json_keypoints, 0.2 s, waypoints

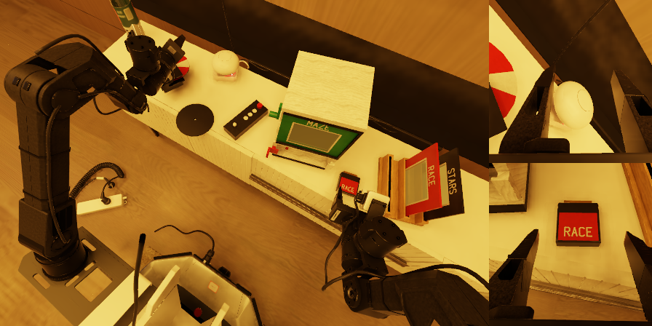R 453 -195 345, 87 17 -47, 19 -98 0, 70. L 554 436 444, 94 30 -17, 33 -61 72, 45. Camera 183 -33 919, 32 21 -92, 54 -84 0
{"right": {"points": [349.1, -214.6, 400.4, 444.7, -150.4, 344.3, 462.0, -238.6, 344.8]}, "left": {"points": [441.8, 400.1, 465.3, 565.0, 416.5, 467.7, 543.4, 456.5, 421.1]}}

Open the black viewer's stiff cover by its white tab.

{"right": {"points": [349.1, -214.7, 400.2, 444.8, -150.3, 344.3, 462.1, -238.9, 344.7]}, "left": {"points": [434.2, 422.2, 464.1, 558.6, 424.4, 464.3, 540.6, 471.1, 422.1]}}
